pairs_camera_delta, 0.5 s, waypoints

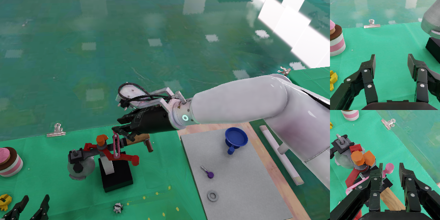R -138 46 610, -72 16 67, 38 -73 58, 28. L -373 260 591, -6 -48 88, 100 -1 6, 53. Camera 763, 7 -65 -75

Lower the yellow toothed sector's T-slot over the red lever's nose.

R: position x=+0 y=+0 z=+0 | L: position x=-154 y=+39 z=+35 rotation rx=-8.2 ry=-10.0 rz=-11.3 grip=+1
